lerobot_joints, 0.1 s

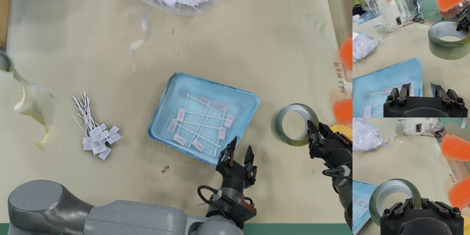R joints 43 -6 -100 134 99 -15 43, 449 -328 177, 73 0 -68, 0 -100 0, 19. L joints 14 -78 63 -110 -75 30 -80, 406 -164 127, 77 -32 -55, -51 -83 -24, 45. Camera 296 3 853, 24 0 -97, 0 -100 -1
{"right_j1.pos": 42.8, "right_j2.pos": -6.0, "right_j3.pos": -99.5, "right_j4.pos": 133.6, "right_j5.pos": 99.2, "right_j6.pos": -14.9, "right_j7.pos": 42.6, "right_grip.pos": 21, "left_j1.pos": 14.4, "left_j2.pos": -77.5, "left_j3.pos": 63.3, "left_j4.pos": -110.5, "left_j5.pos": -75.4, "left_j6.pos": 29.9, "left_j7.pos": -80.4, "left_grip.pos": 50}

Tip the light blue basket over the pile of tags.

{"right_j1.pos": 42.8, "right_j2.pos": -6.0, "right_j3.pos": -99.5, "right_j4.pos": 133.6, "right_j5.pos": 99.2, "right_j6.pos": -14.9, "right_j7.pos": 42.6, "right_grip.pos": 0, "left_j1.pos": 14.3, "left_j2.pos": -77.3, "left_j3.pos": 63.6, "left_j4.pos": -110.0, "left_j5.pos": -75.2, "left_j6.pos": 29.5, "left_j7.pos": -80.0, "left_grip.pos": 49}
